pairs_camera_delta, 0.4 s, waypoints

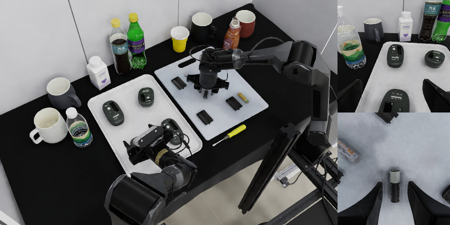R 139 -82 1170, 7 34 94, 97 21 -15, 36. L -89 72 973, -58 -38 72, 78 -52 35, 86. Camera 952, 0 -56 -83

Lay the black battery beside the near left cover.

R: position x=-2 y=+5 z=+9 rotation rx=-0.9 ry=-1.0 rz=-0.1 grip=-13 | L: position x=+0 y=+0 z=+0 rotation rx=+0.0 ry=+0.1 rz=+0.1 grip=+1
